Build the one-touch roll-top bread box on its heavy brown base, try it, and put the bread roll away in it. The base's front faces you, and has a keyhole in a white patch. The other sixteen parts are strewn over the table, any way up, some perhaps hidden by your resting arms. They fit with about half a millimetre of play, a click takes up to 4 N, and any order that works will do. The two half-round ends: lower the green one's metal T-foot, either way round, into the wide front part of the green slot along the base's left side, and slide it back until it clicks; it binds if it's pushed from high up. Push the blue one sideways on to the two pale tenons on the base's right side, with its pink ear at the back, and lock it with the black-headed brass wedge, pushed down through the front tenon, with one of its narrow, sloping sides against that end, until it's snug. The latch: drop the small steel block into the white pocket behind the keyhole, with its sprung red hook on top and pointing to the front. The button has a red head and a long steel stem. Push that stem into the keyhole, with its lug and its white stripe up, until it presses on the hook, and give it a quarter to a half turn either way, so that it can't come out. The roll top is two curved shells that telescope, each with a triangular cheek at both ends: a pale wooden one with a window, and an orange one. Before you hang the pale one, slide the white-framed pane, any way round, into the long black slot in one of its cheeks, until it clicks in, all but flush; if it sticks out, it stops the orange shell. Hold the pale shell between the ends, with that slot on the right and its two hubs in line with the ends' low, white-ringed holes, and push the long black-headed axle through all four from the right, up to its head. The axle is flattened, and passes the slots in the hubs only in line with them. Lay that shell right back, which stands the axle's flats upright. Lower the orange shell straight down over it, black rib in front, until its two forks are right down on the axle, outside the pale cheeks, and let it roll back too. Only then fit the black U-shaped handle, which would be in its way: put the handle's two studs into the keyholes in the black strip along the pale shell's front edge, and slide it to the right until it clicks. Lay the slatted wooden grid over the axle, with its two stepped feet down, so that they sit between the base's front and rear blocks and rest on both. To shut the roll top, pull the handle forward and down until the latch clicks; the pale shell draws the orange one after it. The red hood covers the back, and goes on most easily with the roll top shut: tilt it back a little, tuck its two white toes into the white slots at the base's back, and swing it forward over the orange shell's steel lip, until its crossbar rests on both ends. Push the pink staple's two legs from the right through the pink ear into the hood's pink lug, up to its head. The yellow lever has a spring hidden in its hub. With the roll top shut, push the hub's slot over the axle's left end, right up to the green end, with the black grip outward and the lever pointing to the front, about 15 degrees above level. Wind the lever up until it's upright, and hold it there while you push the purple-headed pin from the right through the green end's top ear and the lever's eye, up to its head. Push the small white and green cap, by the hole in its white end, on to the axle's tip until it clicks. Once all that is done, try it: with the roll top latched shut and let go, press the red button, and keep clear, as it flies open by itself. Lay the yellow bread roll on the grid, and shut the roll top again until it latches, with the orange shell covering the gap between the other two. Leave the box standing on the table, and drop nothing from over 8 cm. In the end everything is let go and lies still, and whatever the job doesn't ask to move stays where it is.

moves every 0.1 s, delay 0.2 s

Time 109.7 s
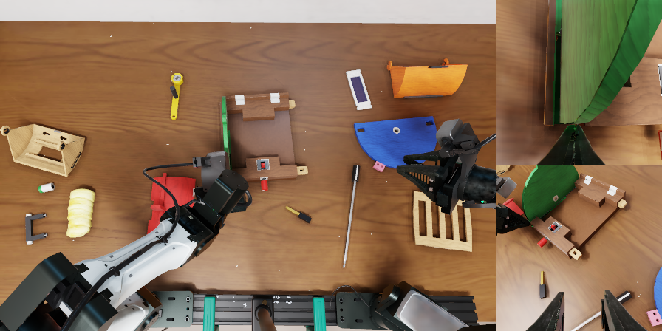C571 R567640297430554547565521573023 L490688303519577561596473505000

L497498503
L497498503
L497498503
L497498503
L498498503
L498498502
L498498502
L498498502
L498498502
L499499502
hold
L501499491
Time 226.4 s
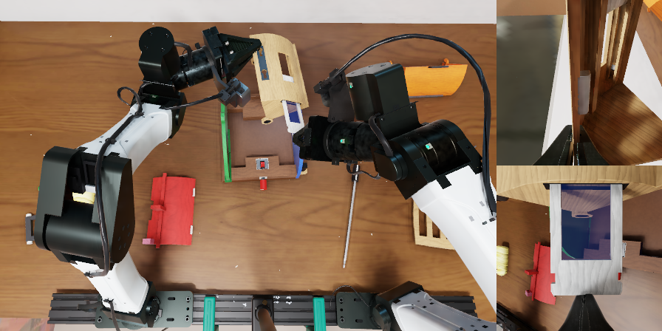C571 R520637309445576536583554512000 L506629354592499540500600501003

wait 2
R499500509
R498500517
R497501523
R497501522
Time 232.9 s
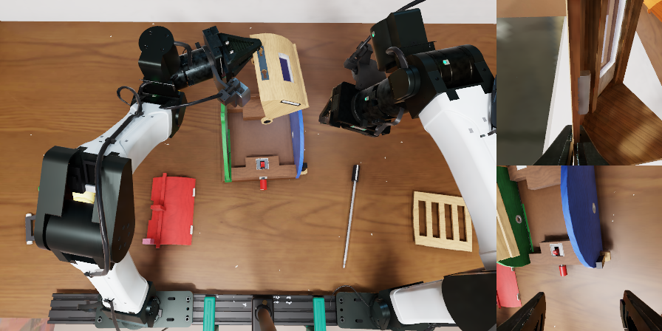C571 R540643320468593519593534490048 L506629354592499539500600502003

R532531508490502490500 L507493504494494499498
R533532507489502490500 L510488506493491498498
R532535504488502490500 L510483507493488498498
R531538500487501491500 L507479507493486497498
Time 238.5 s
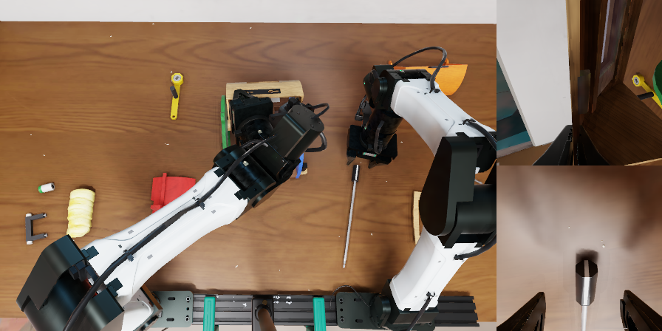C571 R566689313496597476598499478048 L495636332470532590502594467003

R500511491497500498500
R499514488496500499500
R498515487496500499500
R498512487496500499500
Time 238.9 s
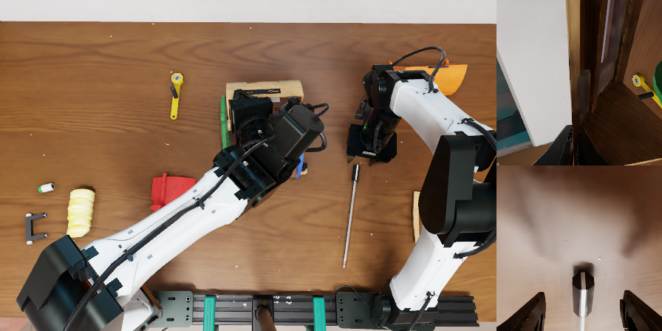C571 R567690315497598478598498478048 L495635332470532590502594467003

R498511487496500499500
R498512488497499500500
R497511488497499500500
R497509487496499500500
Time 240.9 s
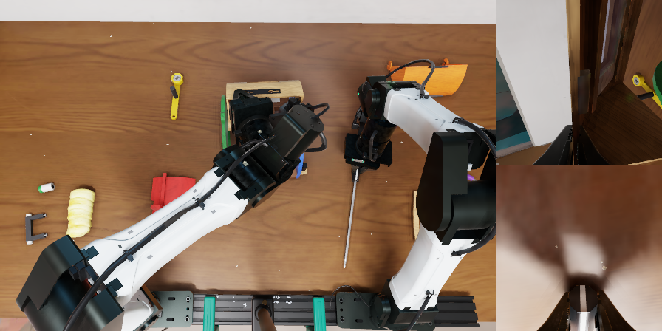C571 R566695311498597475598496478015 L495635332470532590502594467003

R501499500500501500493
R502494500
R503488501
R502474501
R501461504
R501464512506501500490
R501473516508501500490
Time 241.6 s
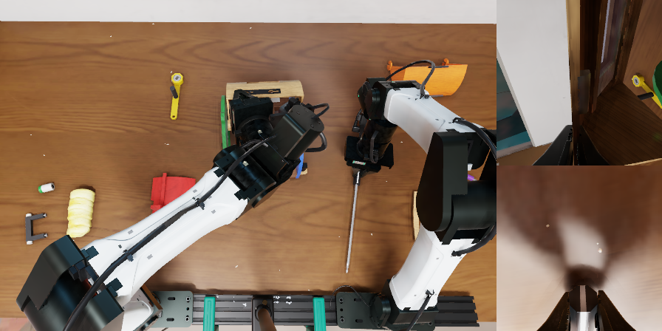C571 R567693308498595470598495479015 L495636332470532590502594467003

R501482512506501500490
R501487508504500500490
R501487509505500500490
R501487509505500500490
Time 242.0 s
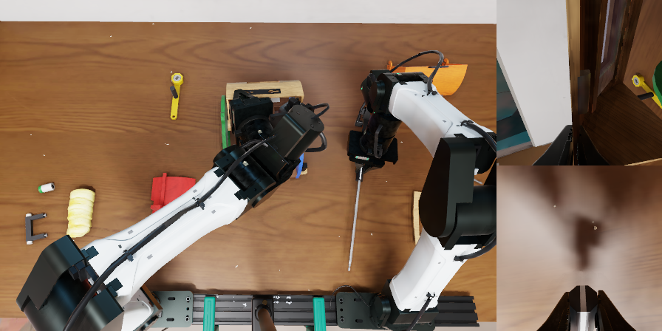C571 R566689310498596472597495478015 L495636332470532590502594467003

R501489507504500500490
R501492505503500500490
R502496502
hold
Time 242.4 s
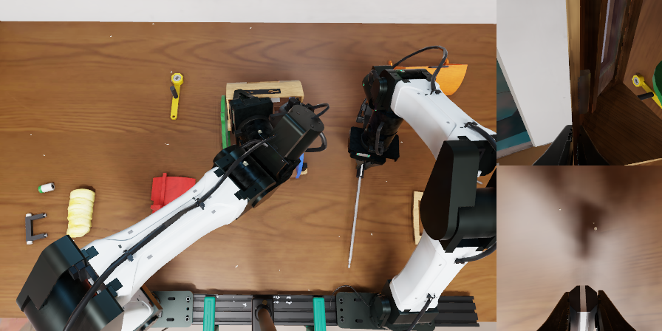C571 R566686311498597475597496478015 L495636332470532590502594467003

hold
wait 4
R504486504501505501490
R508472507502511501490
R512468515504518501490
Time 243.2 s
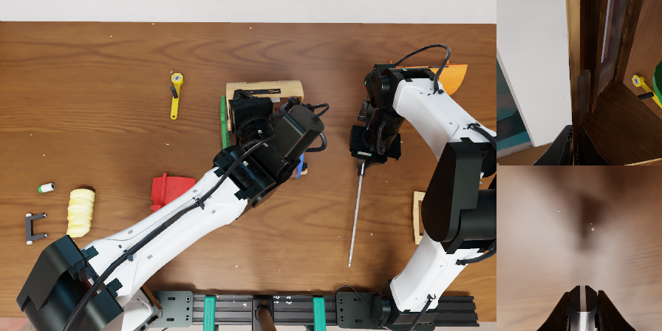C571 R567685311498597475597496477015 L495636332470532590502594467003

R513472519506522502490
R514482519505525503490
R514489517503527504490
R513493517502527504490
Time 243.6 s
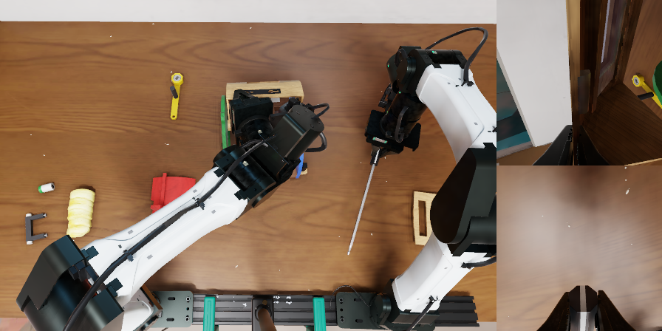C571 R573675316496598480592496461015 L495636332470532590502594467003

R513497517501527505490
R513503516500527506490
R514508516499528506490
R514513515498528507490
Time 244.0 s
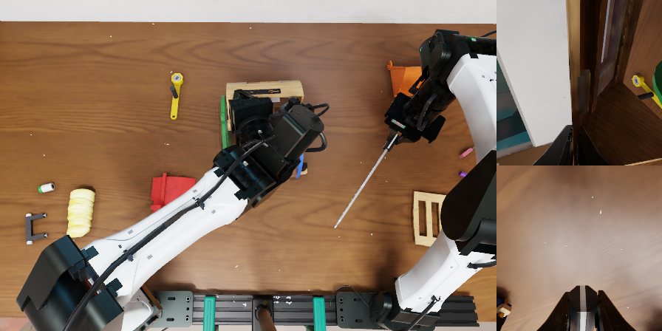C571 R579669321491599488580500441015 L495636332470532590502594467003

R514514516499528507490
R515516517499528507490
R515518519500528507490
R515522520500527508490
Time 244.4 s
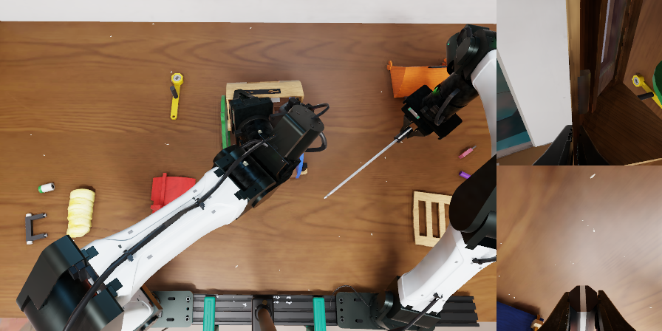C571 R586668325485599494561504421015 L495636332470532590502594467003

R514524519499527508490
R512531518499527509490
R510536519499527509490
R503531511497520508490
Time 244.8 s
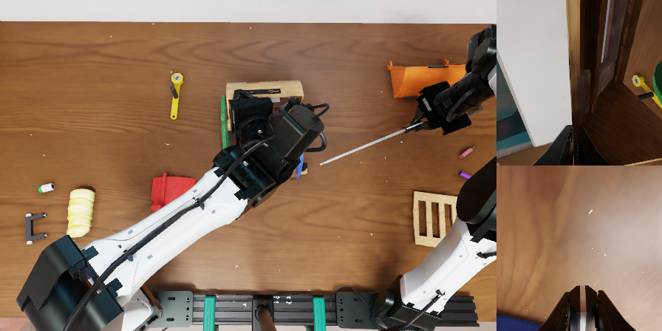C571 R595671331481598503533510406015 L495636332470532590502594467003

R493535504495514508490
R488537502496510507490
R485540500495508508490
R484539497494506508490
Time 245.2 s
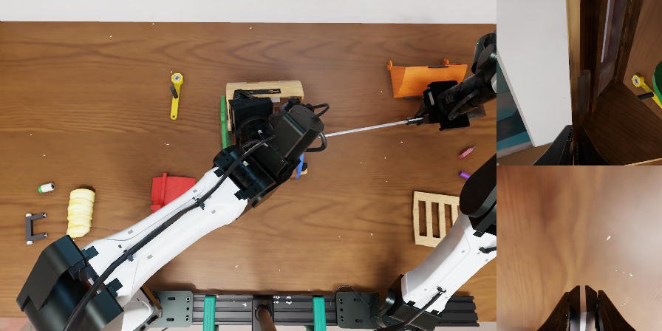C571 R599675336480597512514515402015 L495636332470532590502594467003

R484536498494504507490
R486531496494503506490
R483528495494501506490
R481526495494500505490
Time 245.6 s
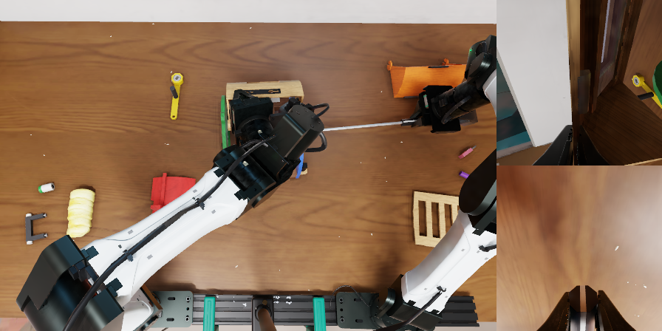C571 R598681337479597513507515401015 L495636332470532590502594467003

R479526495495500505490
R479526495495500505490
R480525494495500505490
R483522495496500505490
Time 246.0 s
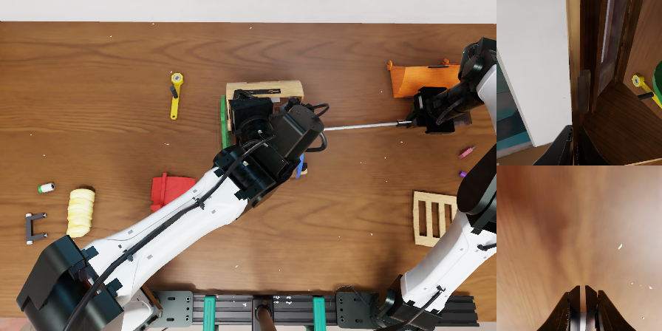C571 R596683338479597513506514401015 L495636332470532590502594467003

R485520495496500505490
R487518495496500505490
R488517495496499504490
R488517496496499504490
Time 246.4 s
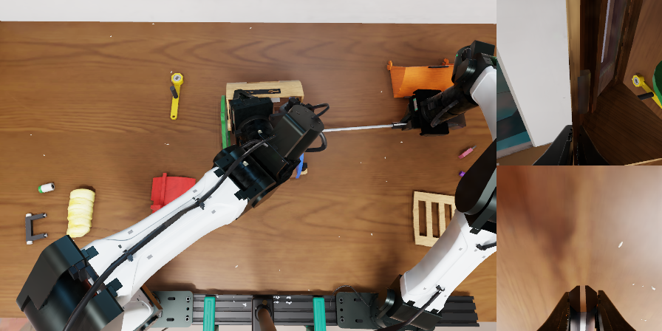C571 R595685337478597512505513401015 L495636332470532590502594467003

R488517495496499504490
R489516496496499504490
R493513496497500503490
R497507498
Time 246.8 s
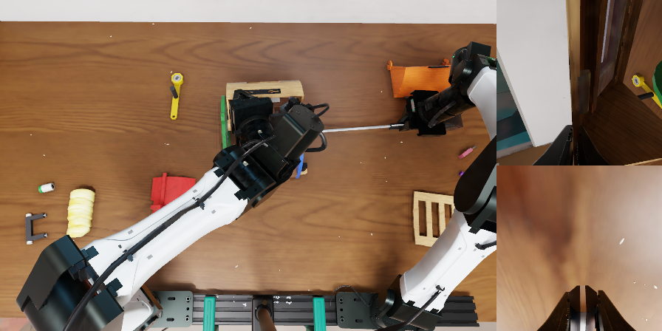C571 R593686337477597511506512401015 L495636332470532590502594467003

hold
hold
hold
hold
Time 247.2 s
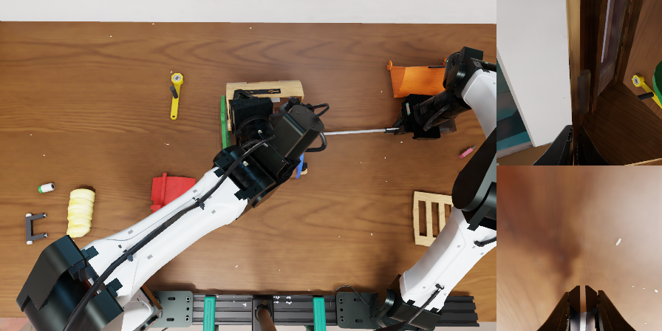C571 R591689336474596509505510401015 L495636332470532590502594467003

L499502501500499500498
L497504502
L497507503
L497510503
L498509502
L499510503
L499511503
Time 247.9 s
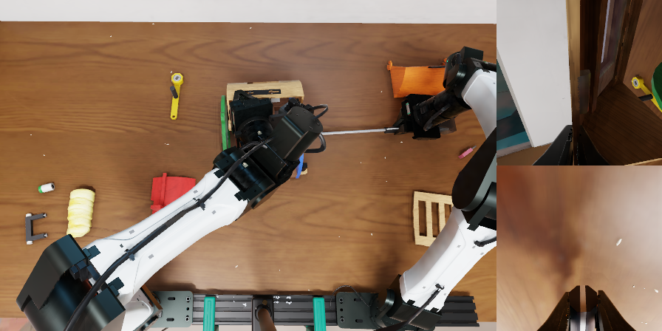C571 R591689336474596509505511401015 L495636332471531590503595468003

L499511503
L498511503498499503498
L499509503498499503498
L499509503498499502498
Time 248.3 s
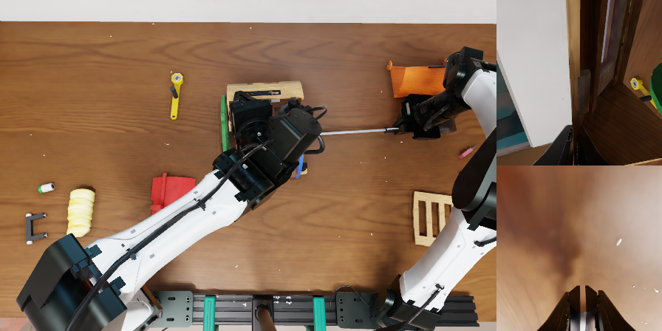C571 R591689336474596509505511401015 L495637332471531591503595469003

L499509503498499502498
L499509503498499502498
L499508503
L498507503
L498503502
L498500501
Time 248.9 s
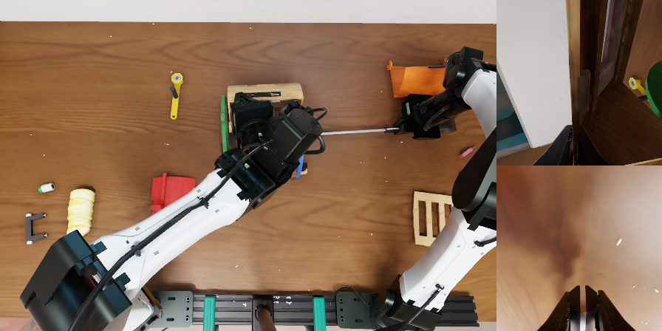C571 R591689336474596509505511401015 L495639332471532590502594467003

hold
L500503501
L500507502
L501509503
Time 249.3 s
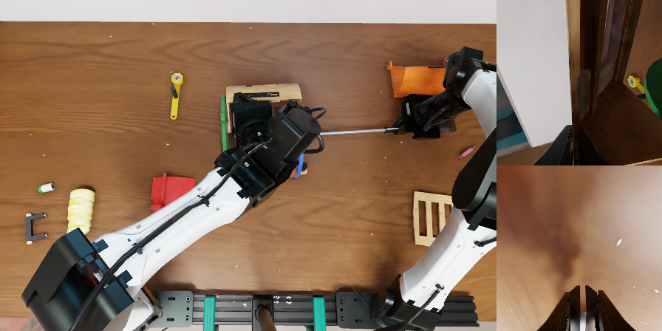C571 R591689336474596509505511401015 L495639332470532590501594467003

L500511502
L500511501
L499511501
L500511501
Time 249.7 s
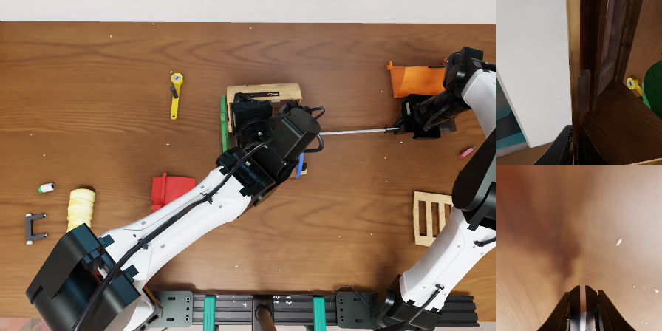C571 R591689336474596509505511401015 L495641333470532590502594467003

L500511501
L500508500
L500506500
L500503500
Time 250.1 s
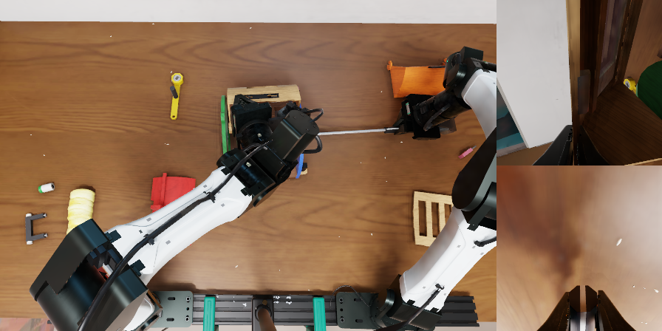C571 R591689336474596509505511401015 L495644334470532590502594467003

L500503500
L500503499
L500503499
L500503499
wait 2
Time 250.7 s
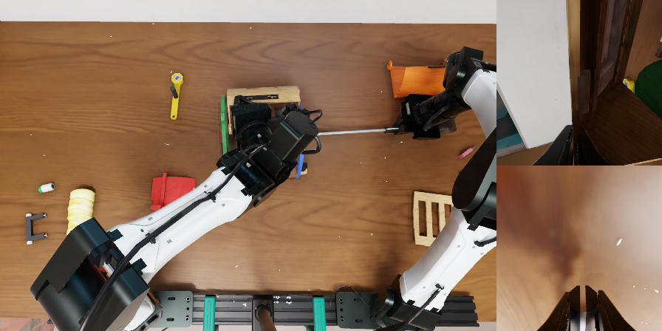C571 R591689336474596509505511401015 L495645334470532590502594467003

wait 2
L500508502
L500515504
L499522505
L499525504
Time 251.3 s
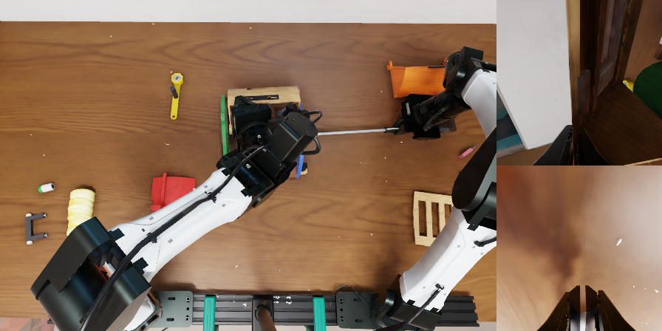C571 R591689336474596509505511401015 L495646334470532590503595468003

L499524504
L500523505
L499523505
L499524505
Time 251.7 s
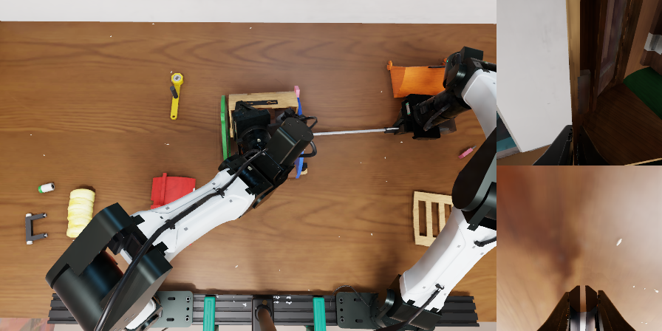C571 R591689336474596509505511401015 L495653335470532590502595468003

L499522504
L499519504
L499515503
L499509502
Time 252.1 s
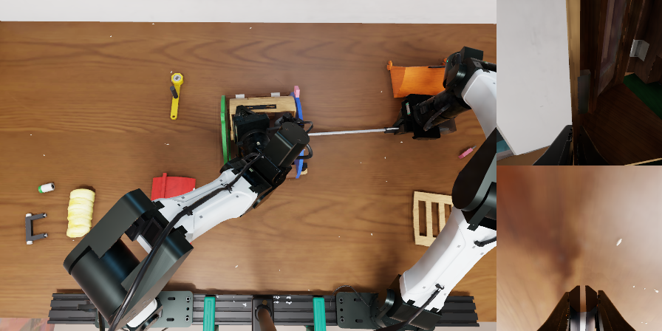C571 R591689336474596509505511401015 L495660337470532590502595467003

L499508502
L500507502
L499509503
L499511502
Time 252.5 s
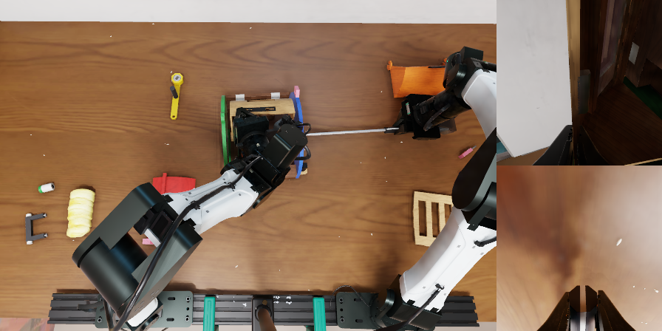C571 R591689336474596509505511401015 L495664338470532590502594467003

L499511502
L499508501
L499505501
hold
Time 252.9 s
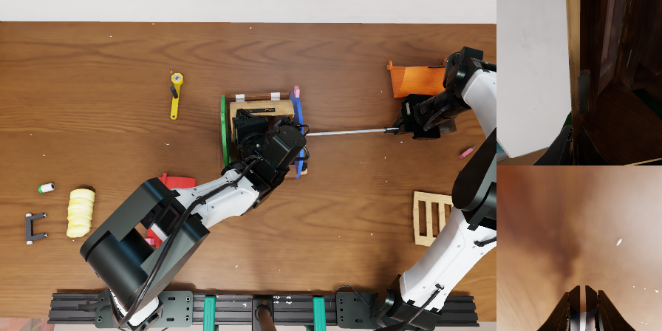C571 R591689336474596509505511401015 L495667338470532590502594467003

hold
hold
hold
hold
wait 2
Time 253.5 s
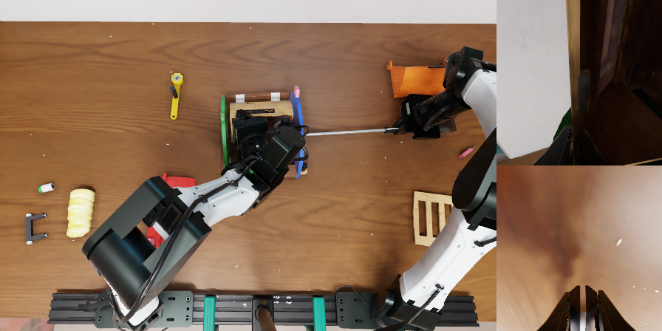C571 R591689336474596509505511401015 L495668339470532590502594467003

hold
hold
L500499500
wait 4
R499500500499500501490 L500499500500499500498
R497499499498500501490
R495499500
R492499501 L501498500
R490499502 L501498500
R492500501 L501498501
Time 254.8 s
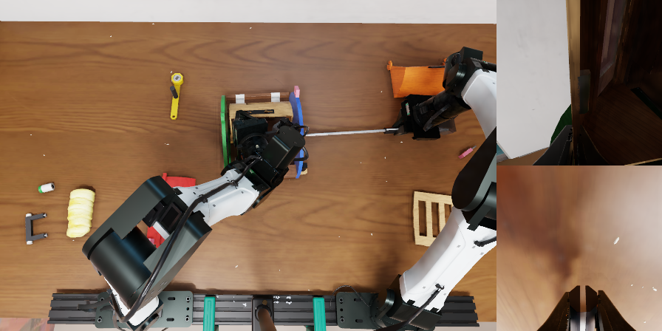C571 R591689336474596508505510401015 L494668338470533589501594466003

R495500500 L501497501
R498500499 L501497501
R498499499 L501497501
R498499499 L501497501
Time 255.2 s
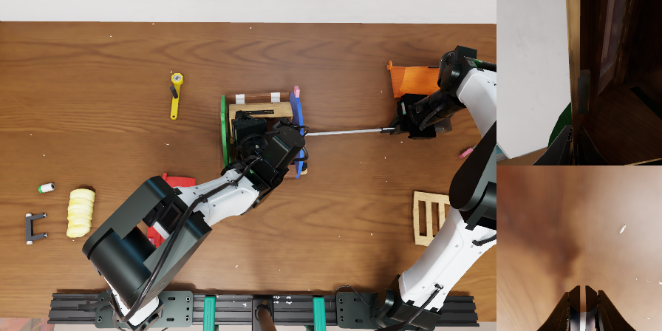C571 R589689336474596508505509401015 L494669338469533589501594466003

R498499499 L501498501
R498500499
hold
hold
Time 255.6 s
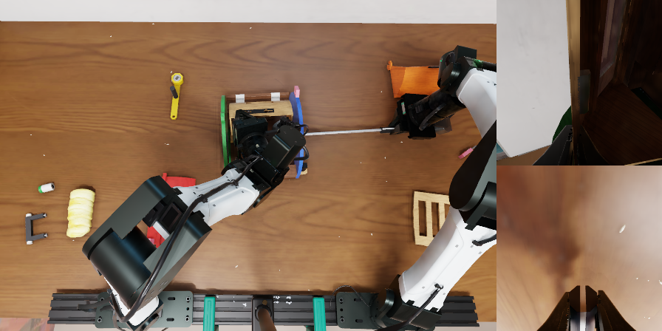C571 R589689336474596508505509401015 L494668339469532589502594467003

hold
R497499499
R495499499
R493499498
R492499499
R493498499
R492497500
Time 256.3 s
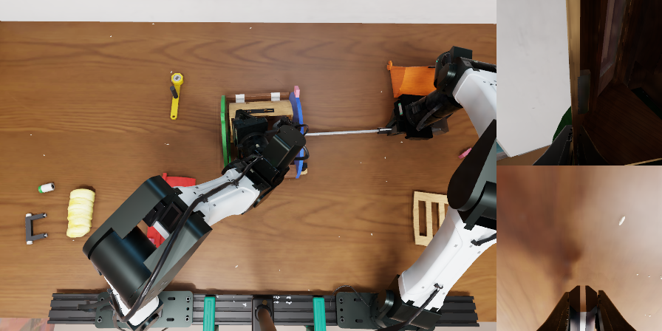C571 R587689336473596506504508400016 L494668339469532589502594467003

R492495501
R493494501
R494493501
R494493501
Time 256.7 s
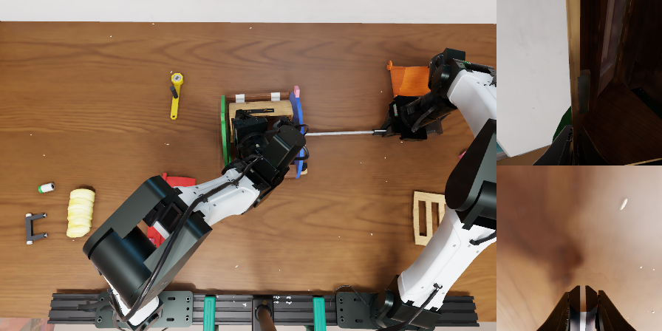C571 R584690335472596506504507400016 L494668339469532589502594467003

R494494501
R494495501
R495496501
R495496501
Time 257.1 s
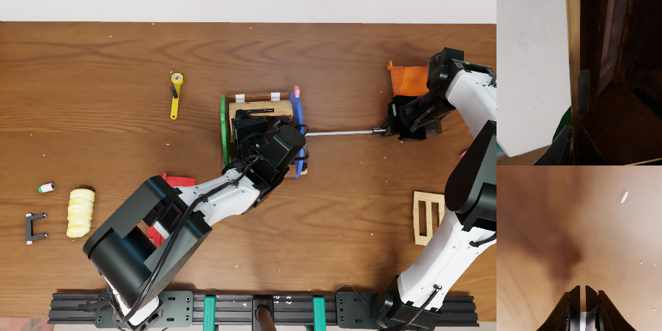C571 R584690335473596506504508400016 L494668339469532589502594467003

R495496501
R495496501
R495497501
R497498500
R502498500
R505498499
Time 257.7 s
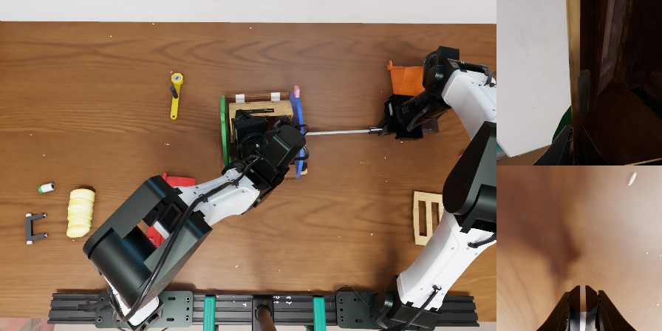C571 R581689336473596507505508400016 L494668339469532589502594467003

R505498500
R503498500
R503498500
R503498500
R503498500
R503498500
R502498501
R502499501
hold
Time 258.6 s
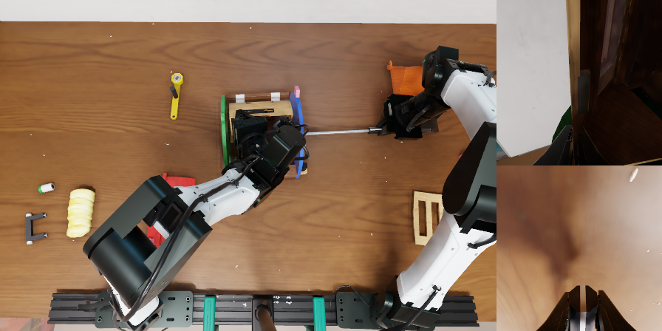C571 R581689336474596507505509401016 L494668339469532589502594466003

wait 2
R495500500
R491500499
R486500497
R483501497498501500490
R474501496
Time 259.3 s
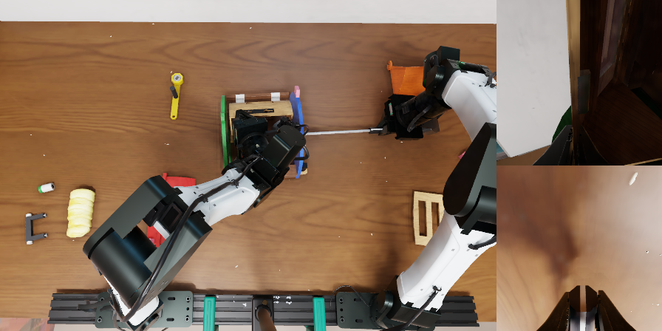C571 R582689336474596508505510401016 L494668339469532589502594466003

R465503496497501501490
R459504496497501502490
R457505495497501503490
R448508494497500504490
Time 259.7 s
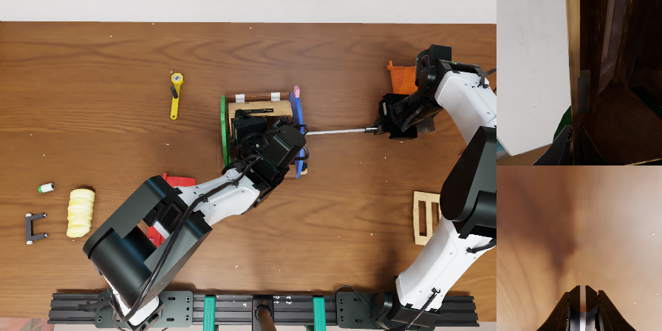C571 R578688336476597509505510401016 L494668339468532589501594467003

R439511494496500506490 L502501500
R434511493495500509490 L503501500
R443508492495501509490 L503501500
R457506492495502508490 L503501501
